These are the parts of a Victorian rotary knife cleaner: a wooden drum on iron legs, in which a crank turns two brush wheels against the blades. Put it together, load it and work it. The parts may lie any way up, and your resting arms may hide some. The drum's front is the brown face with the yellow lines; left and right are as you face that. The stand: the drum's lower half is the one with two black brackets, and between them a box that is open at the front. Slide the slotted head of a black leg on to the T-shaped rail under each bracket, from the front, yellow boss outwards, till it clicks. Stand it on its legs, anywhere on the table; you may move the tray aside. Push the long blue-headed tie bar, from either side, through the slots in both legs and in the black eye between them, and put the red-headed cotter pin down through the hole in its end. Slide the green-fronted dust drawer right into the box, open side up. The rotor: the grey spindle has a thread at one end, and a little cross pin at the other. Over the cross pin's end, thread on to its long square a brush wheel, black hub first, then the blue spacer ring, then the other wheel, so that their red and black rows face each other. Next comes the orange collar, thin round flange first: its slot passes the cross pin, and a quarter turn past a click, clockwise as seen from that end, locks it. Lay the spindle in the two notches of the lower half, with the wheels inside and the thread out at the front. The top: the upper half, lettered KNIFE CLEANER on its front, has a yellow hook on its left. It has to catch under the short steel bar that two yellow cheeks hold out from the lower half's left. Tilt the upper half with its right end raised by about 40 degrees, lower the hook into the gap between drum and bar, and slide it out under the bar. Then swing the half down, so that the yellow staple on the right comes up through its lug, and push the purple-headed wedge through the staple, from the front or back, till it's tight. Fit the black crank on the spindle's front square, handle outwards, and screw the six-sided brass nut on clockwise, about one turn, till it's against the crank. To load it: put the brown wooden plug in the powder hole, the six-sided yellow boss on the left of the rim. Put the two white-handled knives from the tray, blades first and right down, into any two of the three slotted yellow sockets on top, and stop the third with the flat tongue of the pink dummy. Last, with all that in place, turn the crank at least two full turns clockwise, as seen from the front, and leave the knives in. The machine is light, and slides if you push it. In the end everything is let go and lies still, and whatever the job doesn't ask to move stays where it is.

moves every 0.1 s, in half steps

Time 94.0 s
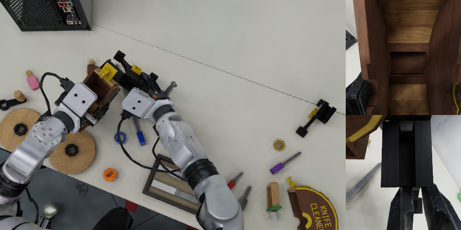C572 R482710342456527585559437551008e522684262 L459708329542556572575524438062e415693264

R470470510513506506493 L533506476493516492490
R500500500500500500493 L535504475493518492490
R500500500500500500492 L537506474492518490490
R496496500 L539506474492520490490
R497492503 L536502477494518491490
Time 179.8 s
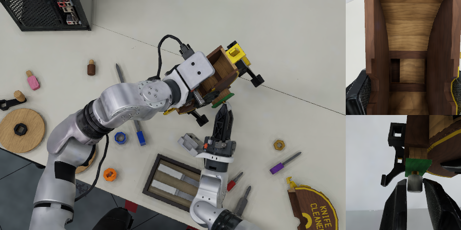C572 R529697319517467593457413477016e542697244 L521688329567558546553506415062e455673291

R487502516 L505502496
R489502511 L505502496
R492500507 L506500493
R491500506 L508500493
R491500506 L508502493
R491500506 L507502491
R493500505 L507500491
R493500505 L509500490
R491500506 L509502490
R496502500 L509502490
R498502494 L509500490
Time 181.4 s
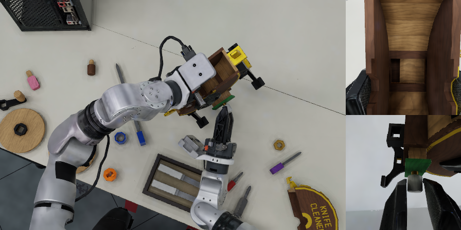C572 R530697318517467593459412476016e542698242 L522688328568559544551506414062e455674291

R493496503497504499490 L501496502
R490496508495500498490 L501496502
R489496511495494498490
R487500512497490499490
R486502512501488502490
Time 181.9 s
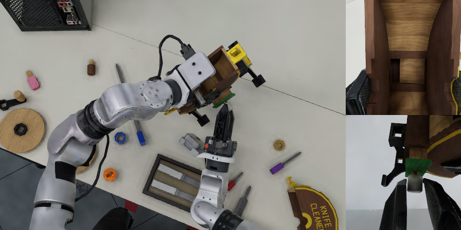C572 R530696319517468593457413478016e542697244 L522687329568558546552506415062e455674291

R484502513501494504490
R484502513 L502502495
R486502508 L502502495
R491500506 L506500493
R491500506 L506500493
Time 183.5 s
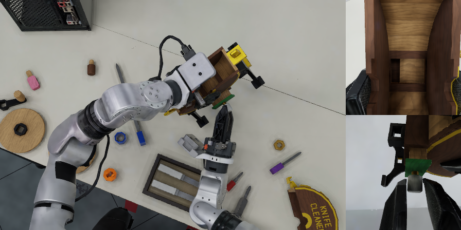C572 R530697318518468593458412478016e542697243 L522688328568559545552506415062e455674291

R492496501497500497490
R490498508497494497490
R488500513497490499490
R484502515501490504490
R484504515505492507490
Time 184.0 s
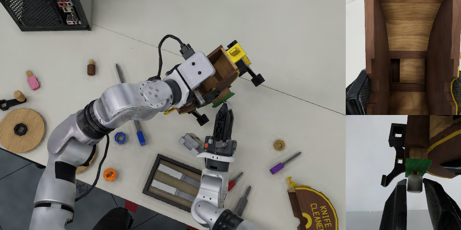C572 R529697319516467593457413477016e542697244 L521687329567558547553507415062e455673291

R484502515502496506490
R486500512499500503490 L504502494
R487502510 L506502493
R490502508 L507502491497506499490
R490502506 L507504491497506499490
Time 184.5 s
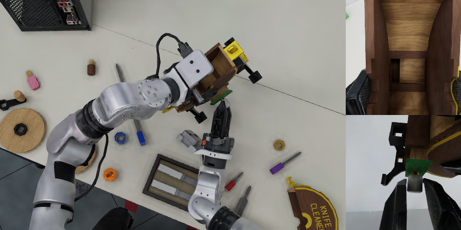C572 R529696321517467593457413477016e540697245 L520687330566558548554508416062e455673291

R490502506 L509504490497506499490
R490502506 L508504488496506500490
R489502504 L508504488496506500490
R489502504 L506504489496506500490
R489502504 L506504489496506500490
R503504481 L508504488497506499490
R516504459 L508504488497506499490
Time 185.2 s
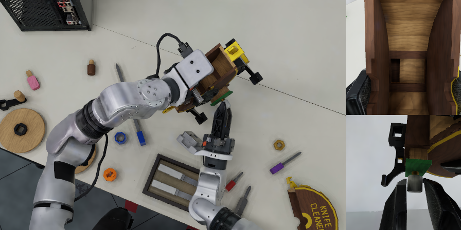C572 R529696319517467593458412477016e541697244 L521687329568558545552506415062e455673291

R512502465 L507502491
R502502484
R499504496 L492502512
R497504497 L492502512
R497504497 L492500512
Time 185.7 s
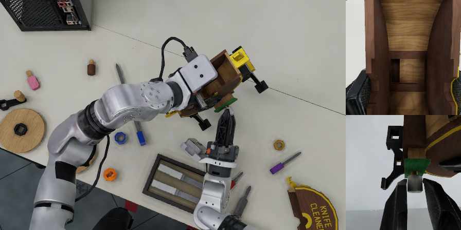C572 R531696316517468593458412477016e544697241 L523688327570558542549504413062e455674291

R497504497 L492500512501494502490
R497504499 L492500512503494501490
L492500512503494501490
L494498511503494501490
L494498511503494501490
R503502492 L494498511
R507502484 L494498511
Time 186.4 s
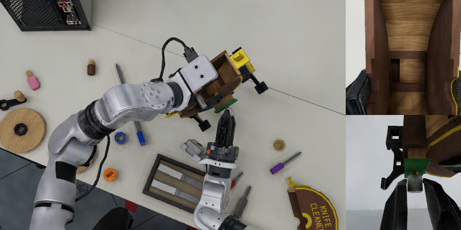C572 R531697315516468593459412477015e544697241 L523688326570559541548504413062e455674291

R509500479 L492498512503494501490
R508500482 L489496515504494500490
R508500482 L487494520504492500490
R511500480 L486494523507490501490
R513502478 L484496526507488501490
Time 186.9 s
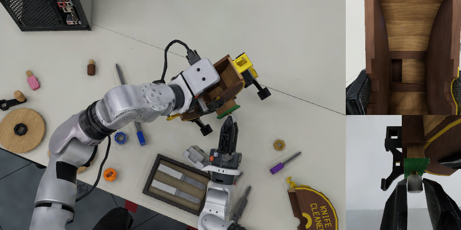C572 R532697312515469594459412477015e546697238 L524689324571559538546502411062e456674291

R511502480 L483494528507488501490
R513500480 L481494529507486501490
R515500479 L480494532507486501490
R516500476 L480492532507486501490
R515500479e507508474 L479494534509486501490
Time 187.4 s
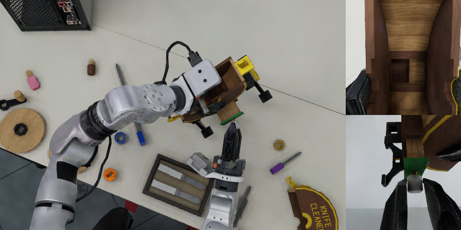C572 R534697308515469594460411477015e549696234 L525689323572559536544501410062e456674291

R515500479e507508474 L477494535509484501490
R518498480 L476492538510484503490
R521498477 L475492540510482503490
R520498479 L472492544510480503490
R521498478503506497490 L470492549512478502490
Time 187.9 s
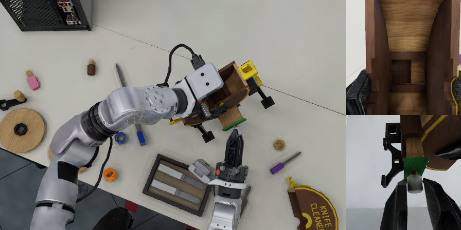C572 R535698305514469594461411477015e550697230 L526689321573559533541499409062e456674291

R521498478503506497490 L467490552512478504490
R525498477503506497490 L467490552512478504490
R525500477501506497490 L465492557512476504490
R526500479501508497490 L462490561514474503490
R526502483501508497490 L461490563514472503490
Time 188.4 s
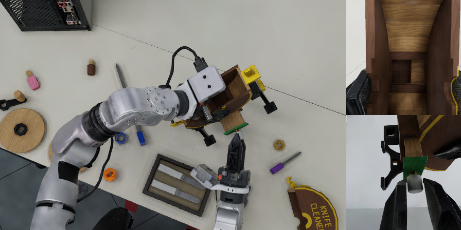C572 R535697303512469594461411476016e551696228 L528689319575559530538498408062e457674291

R523500487501510497490 L460490566515472505490
R523502488501510497490 L458490567515470505490
R523502488501510497490 L458490567515470505490
R522502489501510497490 L458492567515470505490
R522502489501510497490 L458492567515470505490
R522502489501510497490 L458492567515470505490
R522502489501510497490 L458492567515470505490
R522502489499510496490 L458492567515470505490
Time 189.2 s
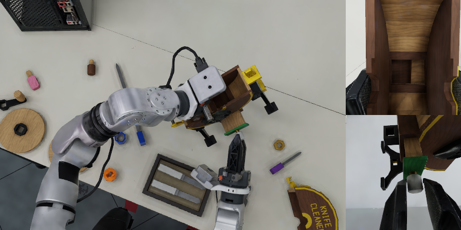C572 R535697303512469594461411476016e552696228 L528689319575559529538498408062e457674291

R521500487493512494490 L456490567515470505490
R521498487491514493490 L456492567515470505490
R519498488491514493490 L458492567515470505490
R519498488491512495490 L458492567515472505490
R519500488491512495490 L458492567515472505490
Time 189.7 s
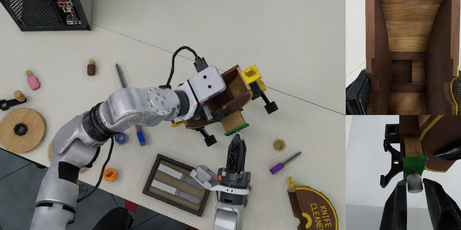C572 R535696302514474595458411482016e553694229 L528689319575559530539498408062e457674291

R522500485494510496490e505500481 L458492567515472505490
R525500481499510496490e504506473 L456494567515470505490
R526500479501508497490 L457494569516470507490
R523498482502506499490 L463496552510478504490
R523504487500506500490 L494506500
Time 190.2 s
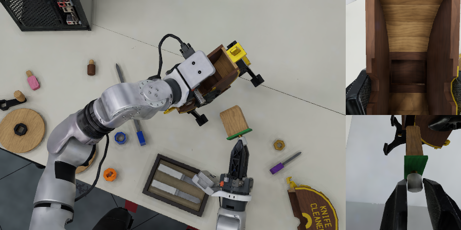C572 R536695299515473595457412482015e553694226 L522687329568558545551506414062e455673291

R520504492497506499490 L501502493
R520508496496508500490 L496502501
R521508498496508500490 L496502501
R519508499496508500490
R519508499496508500490
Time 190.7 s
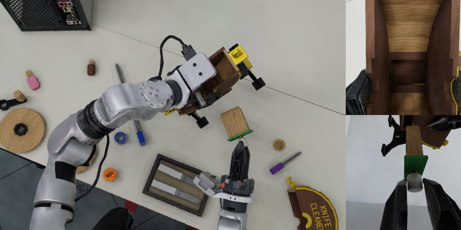C572 R537695298515473595456412482015e554694225 L522688328569558544551505414062e455673291

R519508499496508500490
R513508499498506501490
R508506499
R504502500
hold
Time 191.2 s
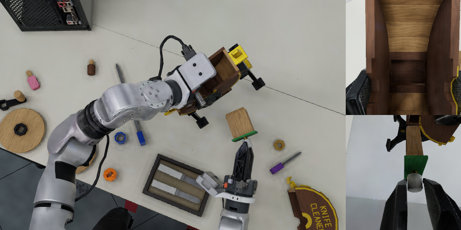C572 R539696298518474595456412484015e554694224 L522688328569558544551505414062e455674291

hold
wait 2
R519500493493500520490 L526504494494508491490
R536500483487500542490 L551508488491518484490
R542498481484498556490 L563510485492524480490
R537494485485498560490 L558510488496524480490
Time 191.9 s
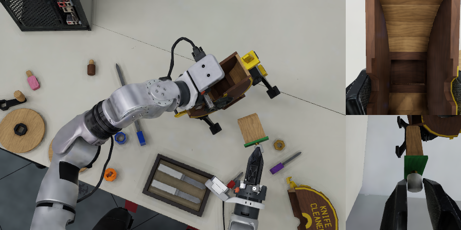C572 R545697295523485596473404492015e556691218 L529689326576554535543497410062e457674291

R526492490486498562490 L548506490500522483490
R520492492486498562490 L543504489500522485490
R514492492486498562490 L534504488502522488490
R512492493483500561490 L530504488504520490490
R509492496485500560490 L519500493503514492490
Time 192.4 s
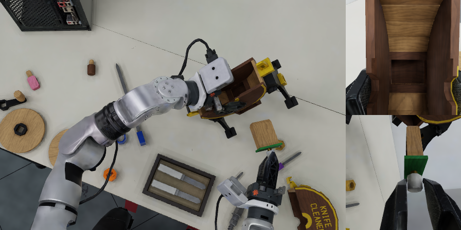C572 R552698292526513596523403506015e558685209 L537690323587545521527493404062e460676290

R509492496485500560490 L513498495502508495490
R510494494485498560490 L506500498
R509490494485498560490 L506498498
R509488496485500560490 L505498496
R509492496485502558490 L503498497
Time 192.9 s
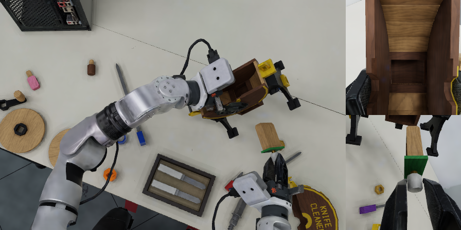C572 R553697291517532593560422516015e558684205 L538690323588544520525493404062e460676290

R510498494483502559490 L503498497
R510498492483502559490
R510498492482502561490
R508500493482502561490
R508500493482502561490
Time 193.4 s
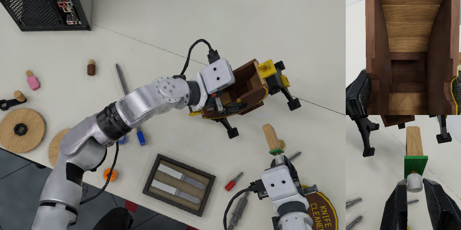C572 R555697290499550587590462523015e558686208 L538690323588544520525493403062e460676290

R505500491482502563490
R505500491480502564490
R503500492480500564490
R501500491480500564490
R501498491482500563490
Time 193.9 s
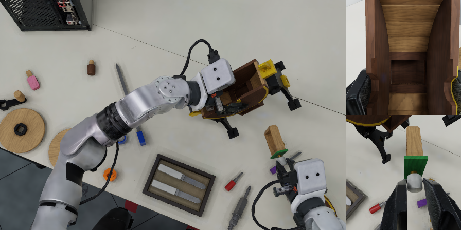C572 R556697289475555580597510523015e559685214 L538690323588544520525494403062e460676290

R499496492482500561490
R497494493482500561490
R491498493480500562490
R489498494480500564490
R478496500480500564490
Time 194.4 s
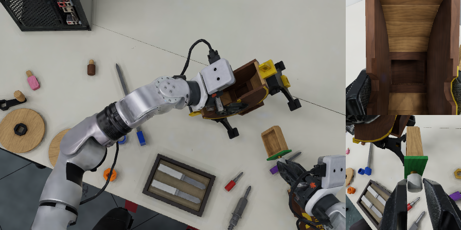C572 R556696288453549573583553517016e560682220 L538690323588544520525494403062e460676290

R467498505481500566490
R460498518484498556490e499492530
R461496531488498546490e499488535
R470496538494498528490
R480496541500498515490
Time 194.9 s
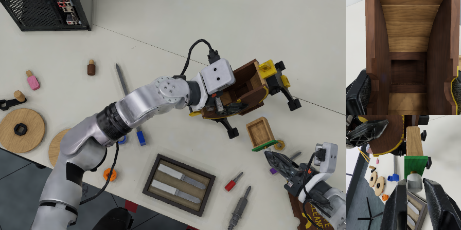C572 R549697294439539569561579510016e560681227 L538690323588544520525494403062e460676290

R488496524500498506490
R496498510
R499496503
R499494503
R497492503
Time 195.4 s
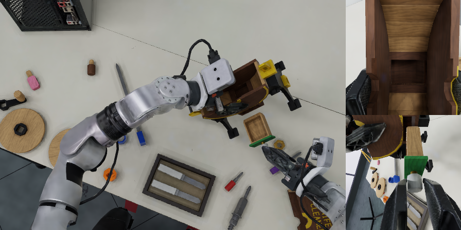C572 R548697296438539568560580509016e559680230 L538690323588544520525494403062e460676290

R497490503
R497492503
R498494501
R498494501
R498496501
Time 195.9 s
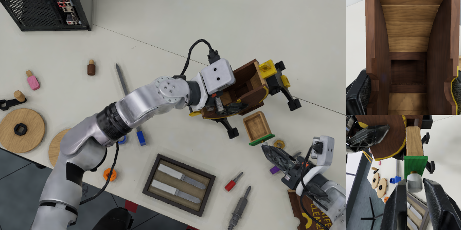C572 R548696296438537569559580511016e559680230 L538690323588544520525494403062e460676290

hold
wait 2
R499500503500502500506
R496500506
R495500509
R493502509
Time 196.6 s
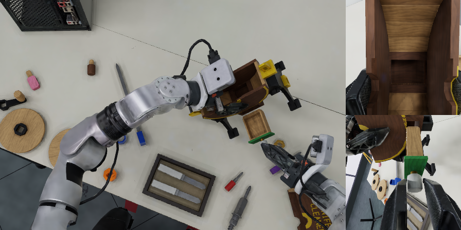C572 R548696298438537569559580510016e559680230 L538690323588544520525494403062e460676290

R493500514
R495504515e502488506
R496508512e503488503
R494506513
R493504516
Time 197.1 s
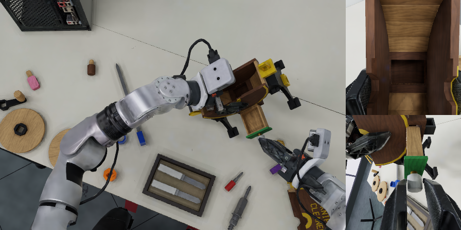C572 R547696300438537569559580510016e559679232 L538690323587544521526494404062e460676290

R495504515
R496504517 L502500495
R497504519 L504500494
R497504520 L505500491
R496504521 L506498489
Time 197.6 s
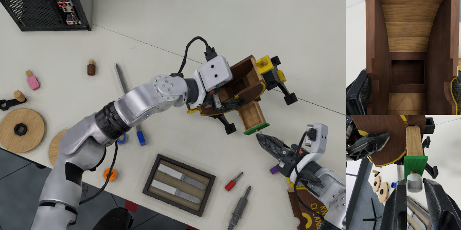C572 R546696302437537568558581510016e558678235 L537691325587544523528495404062e460676290

R496504523 L507496486
R498504522 L510496483497506499490
R500500500500500500500 L511498480497508497490
R500500500 L514498475495510498490
L514496477495510498490
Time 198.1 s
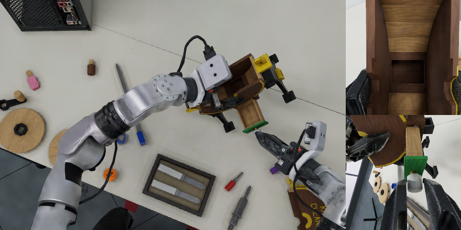C572 R545697303437537568558581509016e558678236 L536691326586545525530496405062e460676290

R498498505 L511496480497508497490
R498500505 L511496480497508497490
R503500497 L511496480497508497490
R508500488503500497500 L511496480497508497490
R511502480 L511496480497508497490
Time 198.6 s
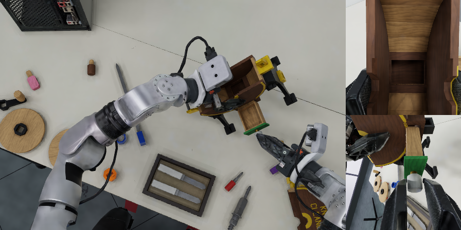C572 R546697302437537568558581510016e559678234 L537691325587545522528494404062e460676290

R513502478504502494500 L509496485
R508502488 L505496491
R500498496
L493500514503494501490
L494502513503494501490
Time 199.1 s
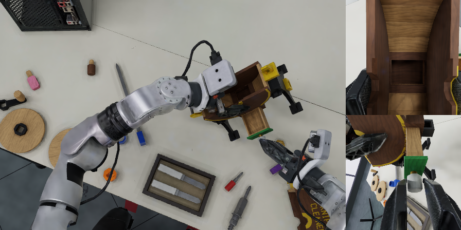C572 R547697300438537569560580510016e559679231 L539690322588544518523492403062e461676290

L494502511
L495502509
L495502509
L495504509
L495504509
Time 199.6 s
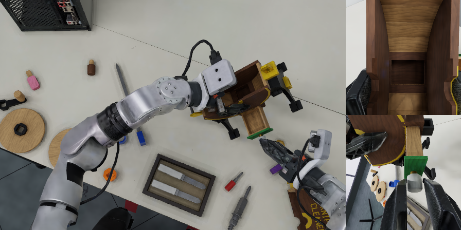C572 R547697300438537569560579511016e559679231 L539690323588543520525494403062e461676290

L495504504
hold
L501502497
hold
hold
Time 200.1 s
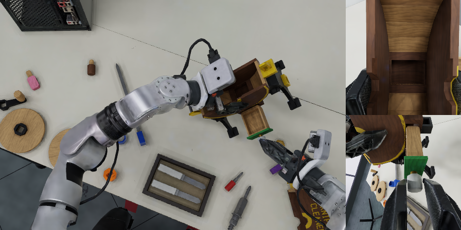C572 R547697300438537569560579510016e559679231 L538690323588544520526494404062e460676290

hold
hold
R500500506
R498500512
R499502513
R499504513
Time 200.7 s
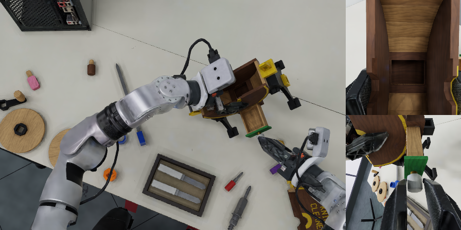C572 R547697301438537569559580511016e559679233 L538690323588544520526494404062e460676290

R500502515
R499502518
R499502518
R499502513
R499500513
